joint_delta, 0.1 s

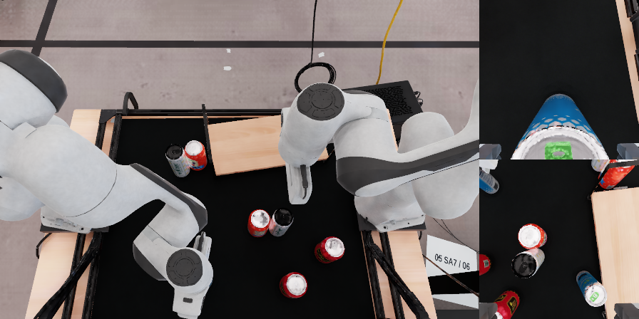R joints 1 -39 0 -158 -1 120 44, -1 -133 350, 1 2 -100, 100 3 1, 77. L joints -14 11 -17 -150 9 160 16, -229 95 123, 0 0 -100, -99 17 0, 78. Camera -287 -4 1050, 40 -1 -91, -1 -100 1

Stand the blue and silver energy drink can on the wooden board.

L493515509503514512488501
